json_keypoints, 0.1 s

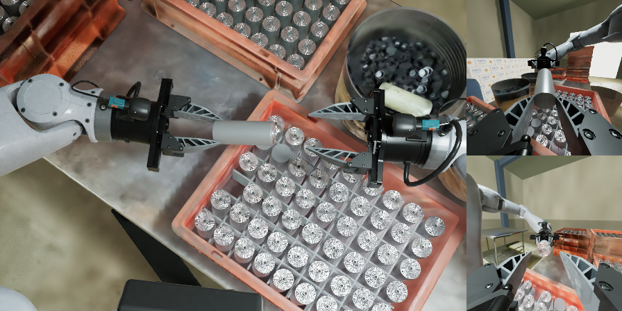R 329 -121 301, 1 100 -2, 100 -1 1, 48. L 327 20 258, 0 -100 -6, -100 0 0, 32. Camera 69 -32 999, 29 3 -96, 11 -99 0
{"right": {"points": [327.6, -241.3, 303.4, 294.6, -121.1, 300.8, 362.7, -121.7, 301.2]}, "left": {"points": [326.5, 139.7, 264.4, 300.6, 19.8, 257.7, 352.7, 19.9, 257.7]}}

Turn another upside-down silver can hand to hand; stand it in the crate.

{"right": {"points": [326.1, -227.1, 298.8, 292.3, -107.1, 296.7, 360.3, -107.2, 296.9]}, "left": {"points": [326.6, 139.7, 264.6, 306.9, 19.9, 257.9, 346.6, 19.9, 257.9]}}
